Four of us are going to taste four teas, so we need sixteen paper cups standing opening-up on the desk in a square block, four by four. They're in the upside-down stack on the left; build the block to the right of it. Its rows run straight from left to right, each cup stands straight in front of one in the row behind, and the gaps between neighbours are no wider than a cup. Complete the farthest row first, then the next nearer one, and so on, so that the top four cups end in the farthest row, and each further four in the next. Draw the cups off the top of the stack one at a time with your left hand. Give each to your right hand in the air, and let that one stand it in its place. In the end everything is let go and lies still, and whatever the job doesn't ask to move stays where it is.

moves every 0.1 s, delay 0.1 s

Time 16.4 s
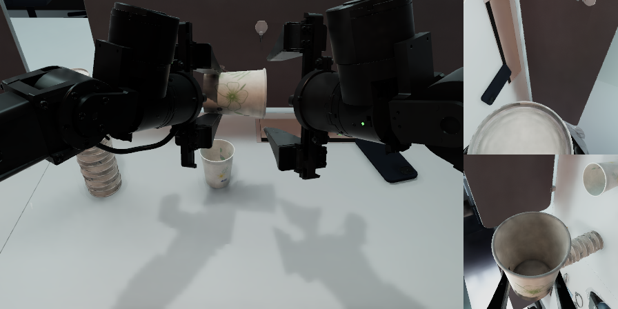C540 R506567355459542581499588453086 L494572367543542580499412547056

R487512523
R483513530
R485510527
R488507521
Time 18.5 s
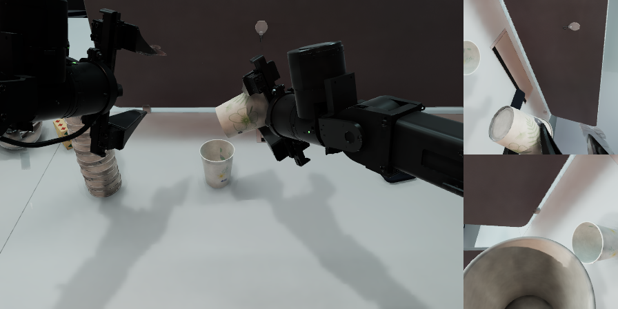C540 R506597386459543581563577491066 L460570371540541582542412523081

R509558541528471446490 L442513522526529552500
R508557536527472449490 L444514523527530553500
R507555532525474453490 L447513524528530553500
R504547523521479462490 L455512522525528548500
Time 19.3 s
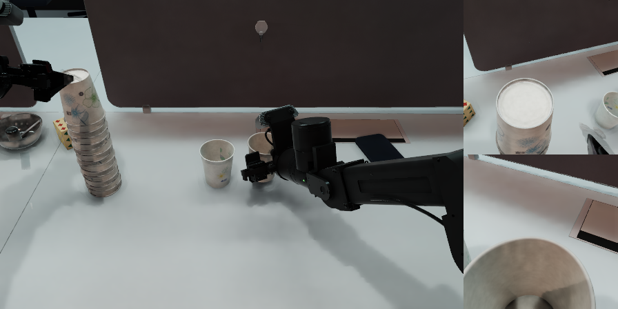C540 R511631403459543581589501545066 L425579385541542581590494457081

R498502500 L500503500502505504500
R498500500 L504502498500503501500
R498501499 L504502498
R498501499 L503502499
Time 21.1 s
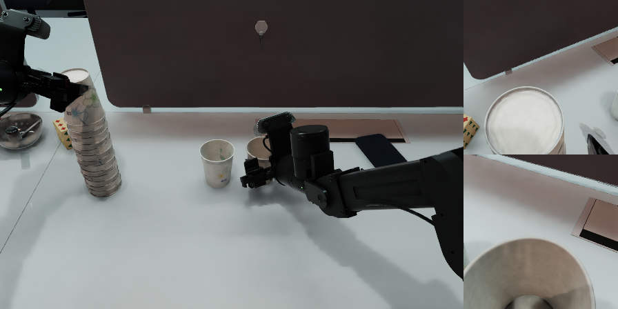C540 R511634403458541581589500546078 L431588395544543579588499452077

R501502498499499500514 L503503511502498499470
R501501496 L499500505501498500474
R504496492 L498493502501499500485
R507488489 L498489501501499500493
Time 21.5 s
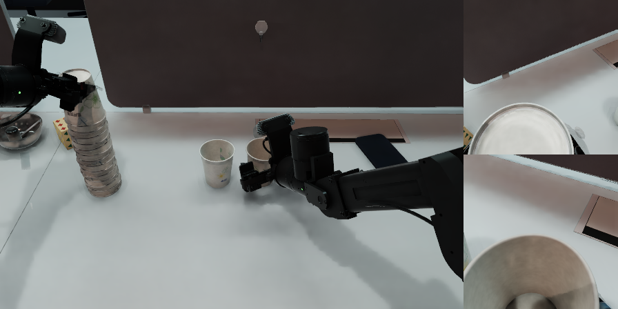C540 R511635402458543580589500546086 L432588397544542579588499452056

R508477485 L499477500500499500493
R507473482 L499467499499499500493
R506470480 L499458498
R504468479 L499459498
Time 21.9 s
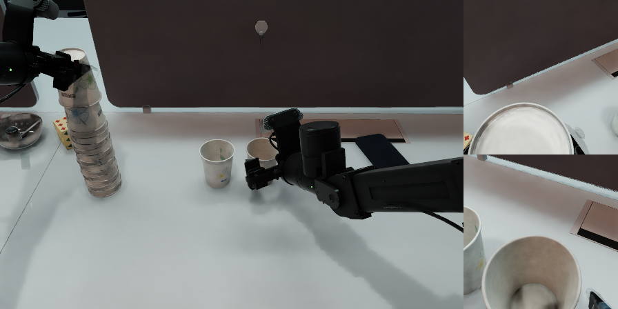C540 R513625396457541581588500547086 L431575397544541580588500452056

R500464478498502503500 L499467497497498498490
R498462477496504506500 L499474497496498498490
R498460475492507512500 L507487494493495492504
R498459473489509517500 L514498491491493487500
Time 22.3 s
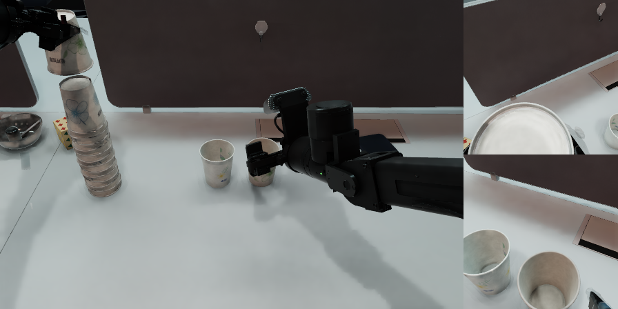C540 R512609388457540581589508544086 L432563396544541580589496454056

R498458472486513523500 L526502486487489479500
R498457471484515528500 L533497482487486474490
R498458470482517532500 L541497478484482469490
R498459469480518535500 L544500477482480465504
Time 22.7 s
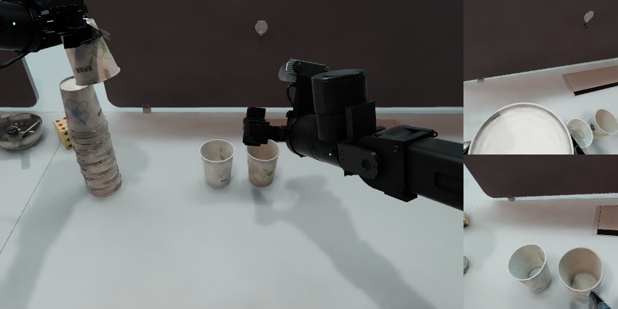C540 R510591377457540581586544525086 L446565389545543578588463470056

R498462470479519537500 L548504475480478462500
R498464470479520538500 L550506475479476460500
R499468471479520537500 L551506474479476460490
R499471473479520537500 L550507475479476460490
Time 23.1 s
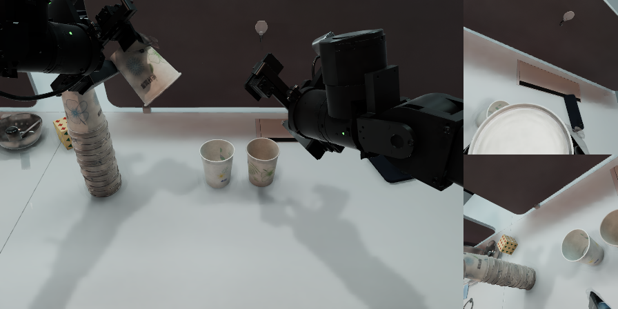C540 R507576366456540581558581492086 L468567379545544578564423506056

R500477476480519534500 L546507477481477462504
R500482478481518532500 L543507479482478464500
R501489481484516527500 L535506482484480469500
R502492484486514523500 L530505485486483473490
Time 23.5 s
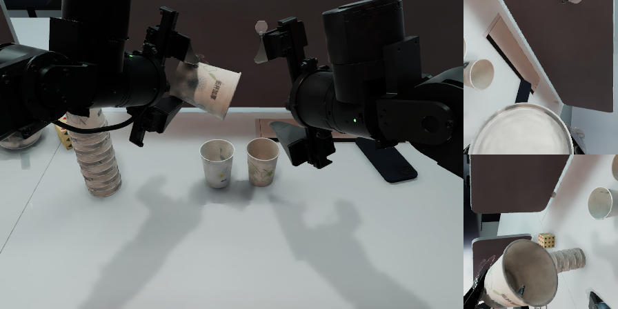C540 R506567357457541581514591461086 L489571369545544578518410540056

R503497490490510516500 L519502490490486480504
R503500493493507511500 L512501494494490485500
R503502496497504506500 L504501500497493492500
R503503498498503502500 L500500502499496497490
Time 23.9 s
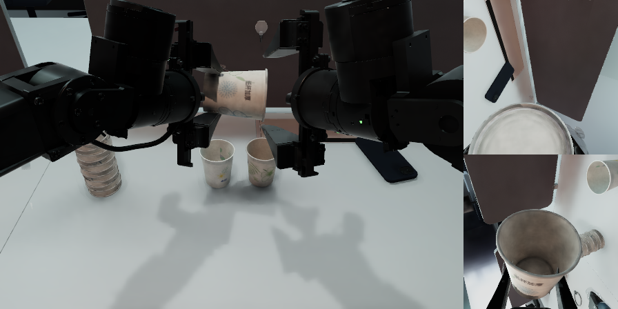C540 R506566354457541581499589454086 L494572367545543579501412548056

R502502500 L498498502501497499504
R502501500 L498498502
R502501500 L498498502
R503501501 L497499502
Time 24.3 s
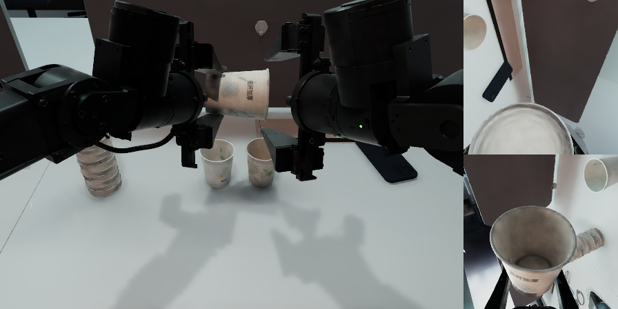C540 R506566354458541581498589454086 L494572367544543579500412547056

R502501500 L498499501500498500490
hold
L499499500500500500504
hold
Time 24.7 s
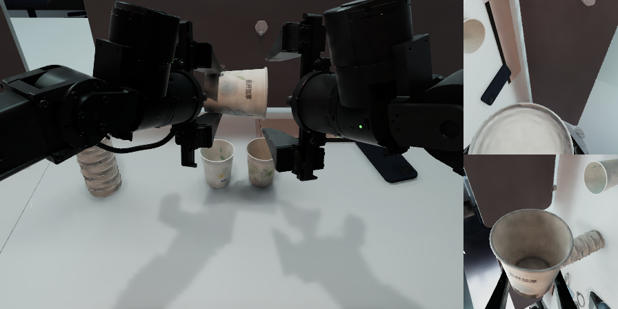C540 R506566354459542581498589454086 L494572367542542580500412547056

hold
hold
hold
R497503507
R493507514
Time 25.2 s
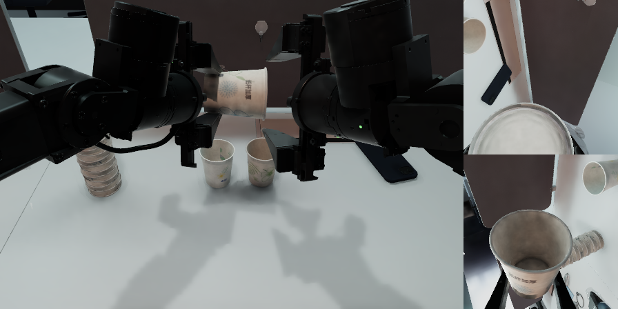C540 R506567355459542581498589453086 L494572367543543580500412547056

R487512525
R483514531
R484511528
R486508522
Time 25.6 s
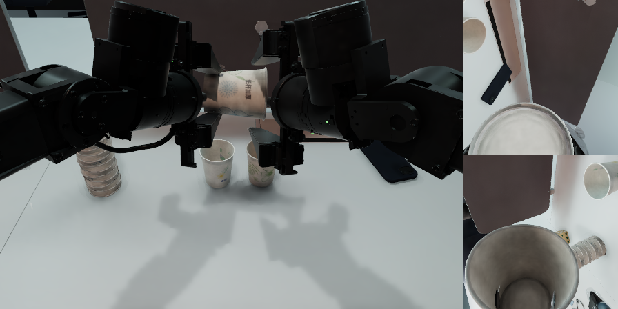C540 R500573365460543581499588452086 L494572367543543580500412547056

R492501512502498501473
R496498505502498501473
R498497502502499500485
R498498501501499500493
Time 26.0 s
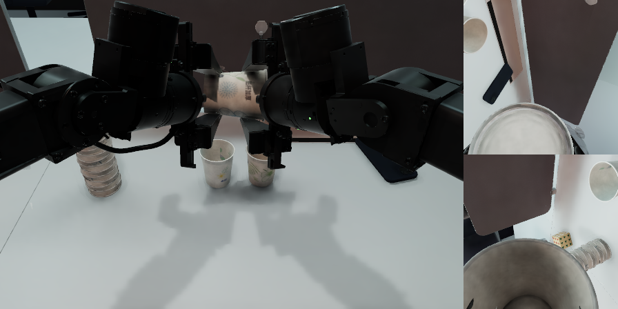C540 R499574367459542581498588453066 L494572367543543579500412548056

R499499501501499500493
R499499501501499500493
R499499501 L500499500501499499527
L500499500500499500527
R500500501 L494499497500500500517
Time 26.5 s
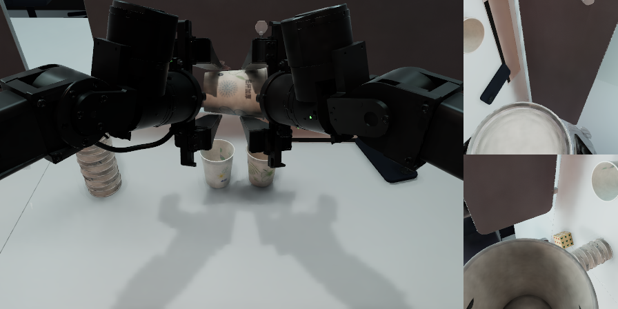C540 R499573367458541581499589454066 L493571367543542580499411546080

R501501502 L489500493
R508502509503498494490 L479498491499501501500
R515503516506495489490 L471498492500501502500
R526512525512489477490 L462501498503505510500
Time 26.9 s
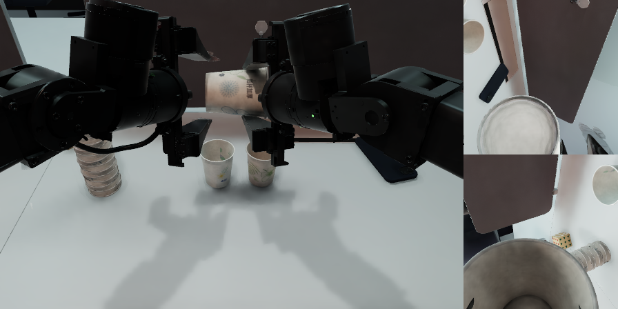C540 R503574372459541581509591459066 L484568365543541581499411545081

R530521531516483467490 L459503503507509517500
R535535536521478456490 L456507510512514526500
R536544538524474450490 L455510514516517532500
R537550539527472447490 L452514517520521539500
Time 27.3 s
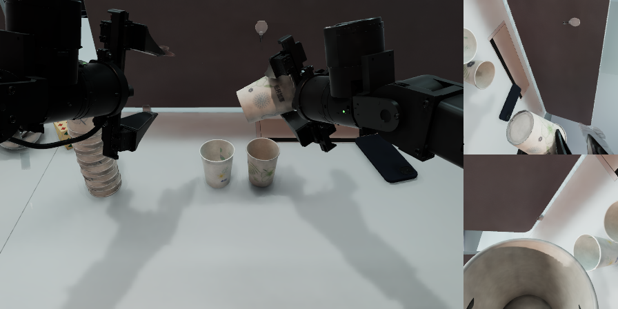C540 R518589386459542581562578491066 L465570369541542581533410529081

R536552539528472446490 L450514519522524543500
R531554536527473448490 L449514521525525546500
R528554532525474452490 L450515522525526547500
R519552523520479462490 L453513522525526546500
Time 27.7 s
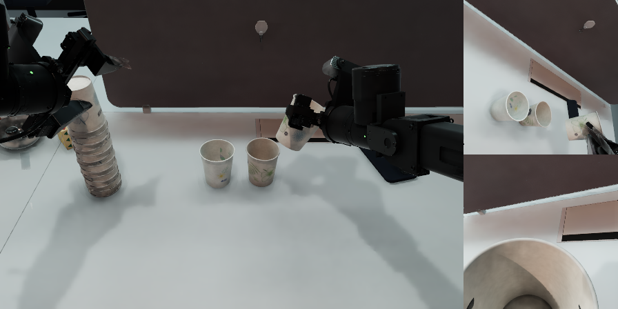C540 R531612400459543581591525533066 L444577376541542581579440491081

R512550515516483470490 L455513522524525544500
R505543508511490483490 L463511519521523539500
R499537503506494492490 L469510518519520534500
R498525501503498498490 L480508512514515525500
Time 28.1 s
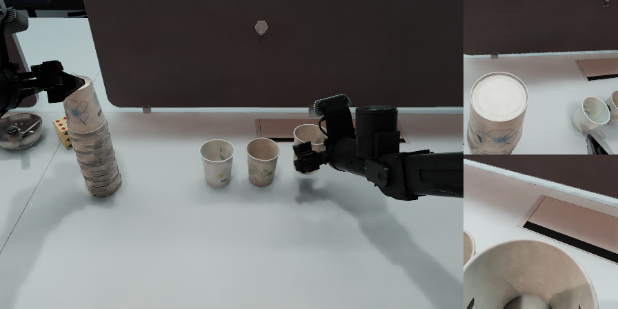C540 R534629403458543580589501546066 L428582384542542580591485461081

R498516501 L487506508509511517500
R499506501 L495502504505507509500
L500502501502504504500
L502503499
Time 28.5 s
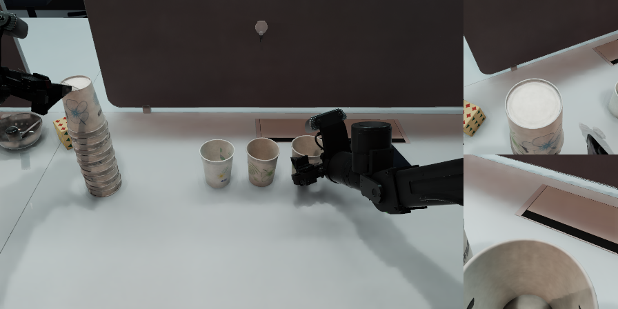C540 R534632403458542581589500546066 L424582385542542581589499454081

L502503499
L502503499
L502503499
L502503500
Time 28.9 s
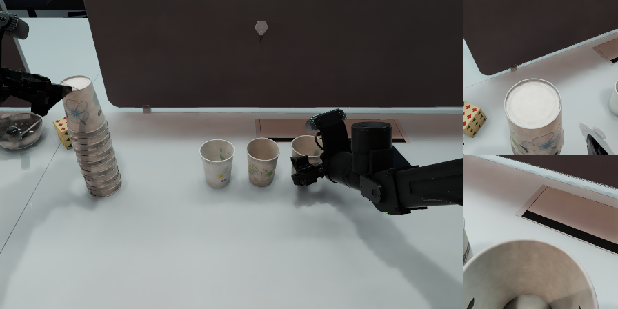C540 R534632403458542581589500546066 L425582385543542580588499453081

L501502500
hold
hold
hold
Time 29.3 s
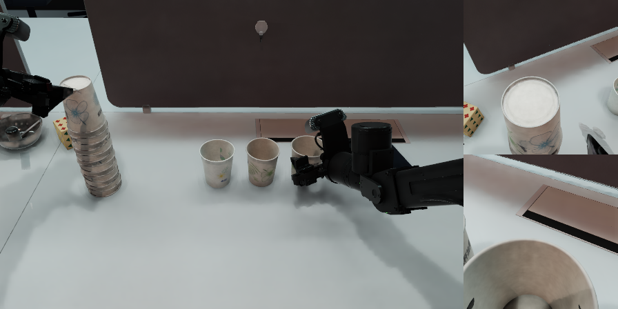C540 R534632403458542581589500546066 L425583385543542580588499453081

R500503500 L504504506
R500505500 L507509512
R500507500 L509514521
R500507500 L512516527
R500504500500500500521 L510514525501498500493
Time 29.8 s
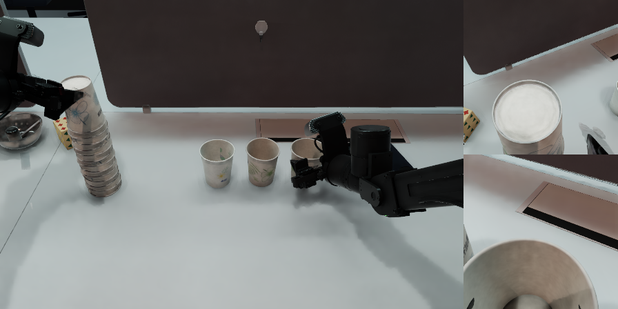C540 R534634403458541581589500546069 L429590393544543579588499452080

R500503500500500500521 L507510520501498499493
R501501499500500500514 L503502512502498499470
R501499498 L500498506502499500474
R503490493 L498493502501499500485
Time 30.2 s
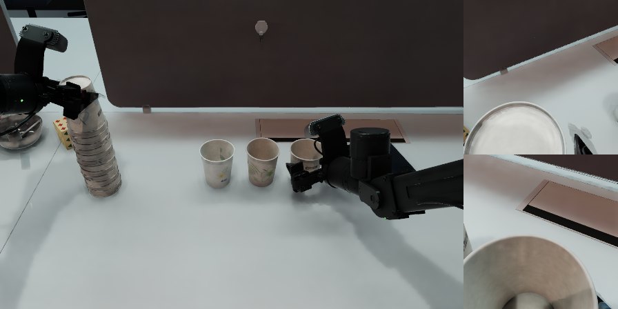C540 R534635402458542580589500546086 L432592396544543579587499452056

R505481490 L498490501501499500493
R506468487 L498477500500499500494
R507463485 L498466499500499500494
R502458483 L499457499500499500504
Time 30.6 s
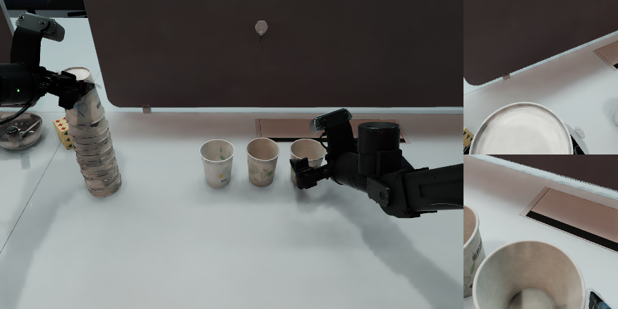C540 R536623398457540581589500546086 L431581397544541580588500452056

R498455482 L499458498
R493452480497502502500 L499466497497498499500
R488448480495503505500 L500473497496498498500
R484445477492506512500 L507487494493495492500
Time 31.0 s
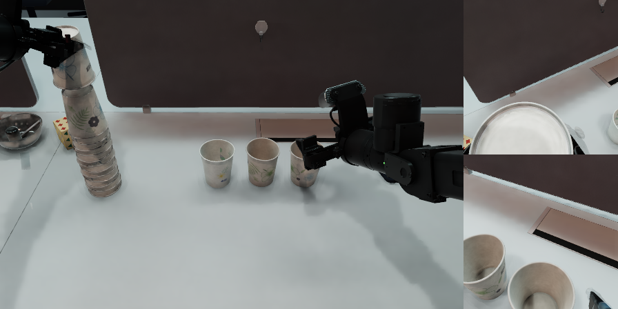C540 R533606392457540581589503546086 L431567397544541580588500452056

R484446474489510518500 L514497491491492487500
R483449471486513524500 L526501486488488479500
R482451470484515528500 L533497482486486474500
R481454469482517532500 L541496479484483468500
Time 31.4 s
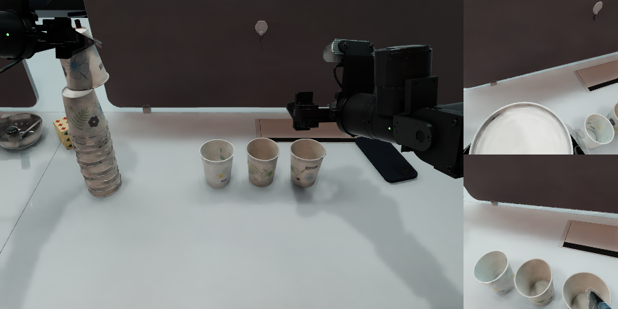C540 R526585382456540581589533532086 L441568391544543578589473464056

R481457468480519535500 L544499477482480465500
R481465468479520537500 L549502476480478462500
R482471468479521538500 L551502475479477461500
R483481470479520538500 L551503475479476460500
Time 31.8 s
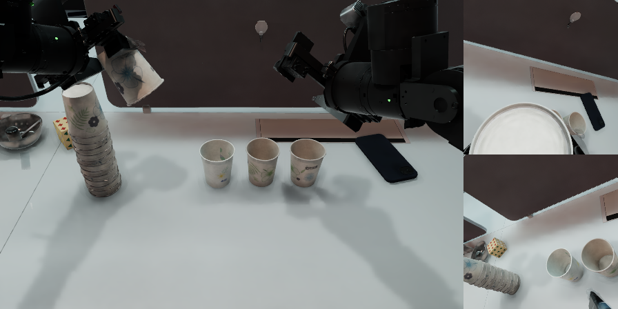C540 R516570369456540580568574500086 L463569381546544577573432496056

R484486472480520537500 L550504475479476460500
R486493475481519534500 L546504477480477462500
R487497477482519532500 L543504478481478464500
R490499481485517528500 L536503482484480469500
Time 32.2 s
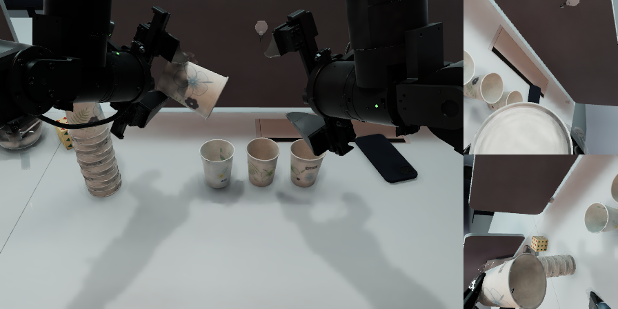C540 R508566358457541580523591466086 L485572371545544578528410535056

R492502484487514524500 L531502484486482472500
R496501489491511517500 L520500490491486480500
R498499493494508511500 L512501495494490486500
R501499497497505505500 L504500500497493492500
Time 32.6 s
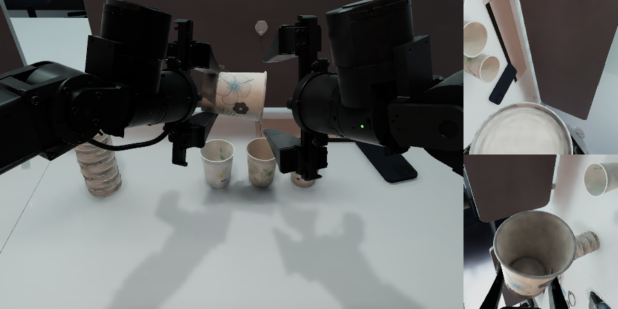C540 R505567354457541580501589455086 L494572367545543579503411546056

R503500499499503502500 L500500502499496497500
R503499500 L498500502
R503499500 L498499502
R503498500 L498499502
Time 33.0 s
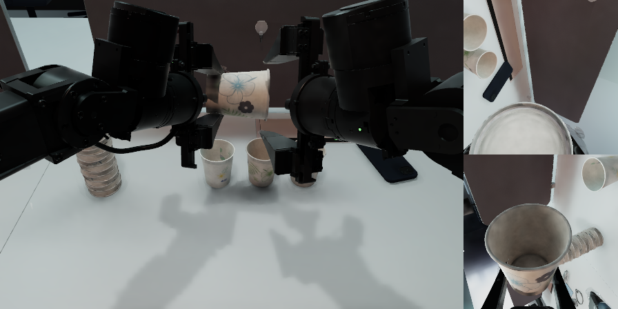C540 R505567354457542580498588453086 L494572367544543579500412548056

R503498500 L497499502
R502499500 L498499501
hold
hold
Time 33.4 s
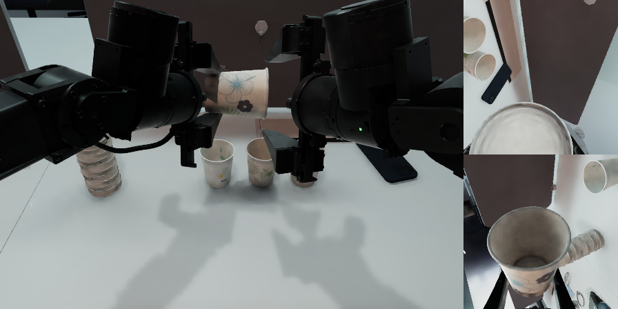C540 R506566354459541581498589454086 L494572367543542580500412547056

hold
hold
R497504507
R493507514
R487512526
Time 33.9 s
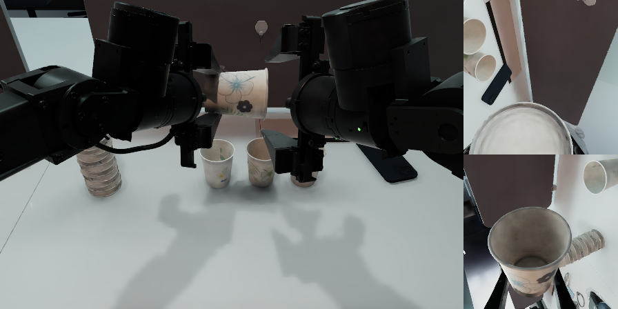C540 R505568356459542581498589454086 L494572367543543580500412547056

R484515532
R485513529
R488509523
R493501513501499501473
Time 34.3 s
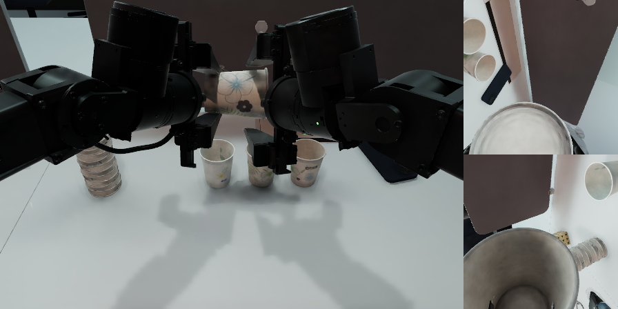C540 R500574366459543581499588453086 L493572367543542580500412547056

R497499506501499500473
R499498502501499500484
R499500502500499500493
R499500501500499500493
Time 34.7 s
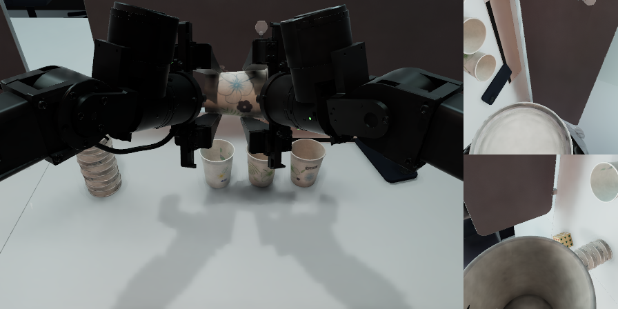C540 R499574367459542581498589453066 L494572367543542580500412547056

R499500501500499500493
L500500500500500499527
L500500500500500500527
R501500501 L495498497500500500518
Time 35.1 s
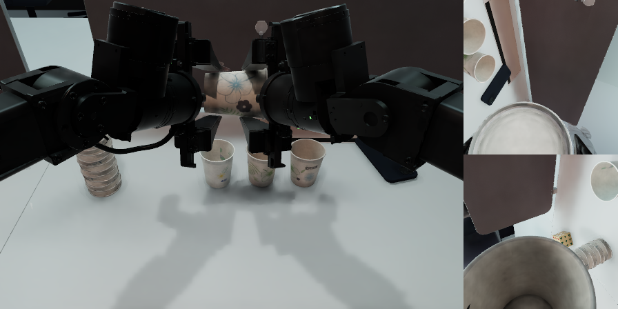C540 R499574367458542581499588453066 L493572367543542580499412547079

R502500502 L490497494
R511500507503498495490 L481496491
R520500512505496491490 L474498491499501501500
R534500519510491481490 L469499495502504506500
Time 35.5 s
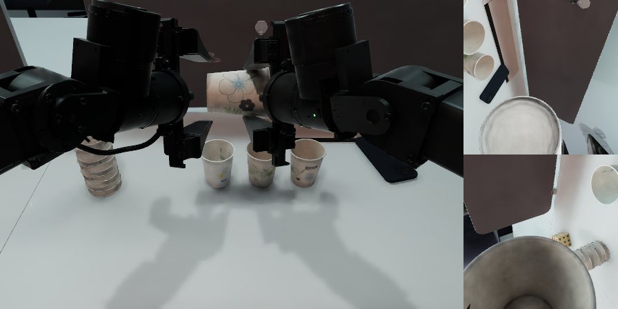C540 R503574370459542581504590456066 L487569364543541581498411546081

R541499522514486472490 L469501499504506511500
R550502527519481463490 L468505505508509518500
R552507529522477457490 L468508509510512522500
R554518532524475453490 L465511513513515527500
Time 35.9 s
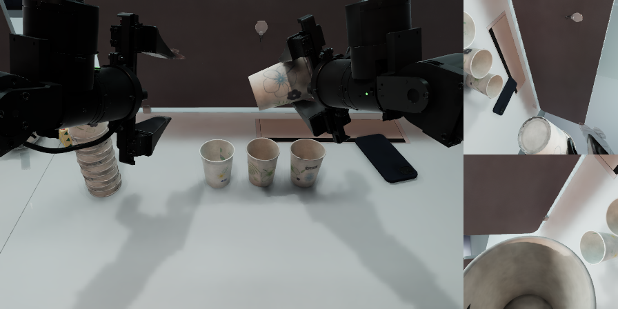C540 R522575381459541581547586480066 L474570366542541581517409538081

R555530533524474450490 L463512514516517530500
R553541532524474451490 L461512515518519534500
R550544531524475452490 L460511516520520536500
R542548527522477458490 L459513518520521537500
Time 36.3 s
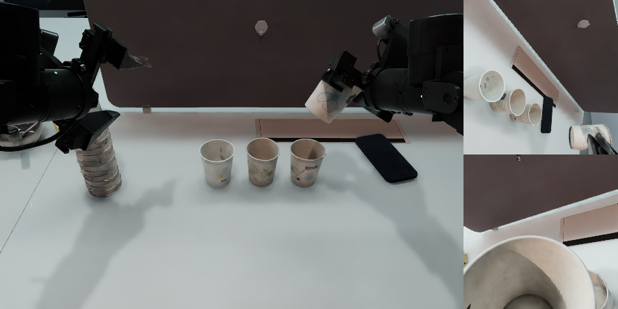C540 R546592396459543581589538525066 L454575372541542581561422510081

R537550524520479462490 L459515519520521537500
R526551517515484473490 L461514518520521537500
R517552512511489481490 L463511518520521536500
R506548507507494490490 L466509517519520533500
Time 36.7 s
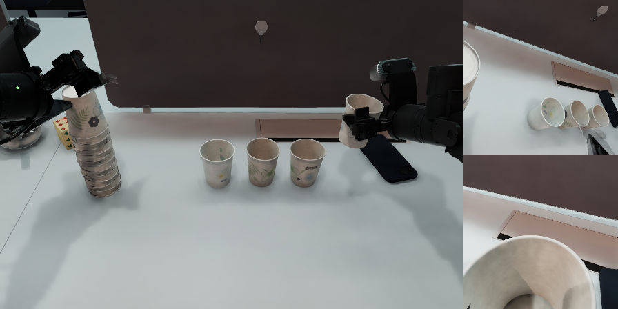C540 R557614402459543580590503544066 L437582379542543580587456478081

R500545503504496496490 L469510516518518531500
R498538501502498500490 L475508514515516526500
R498533501 L479506513513514523500
R498522501 L487504509510511516500
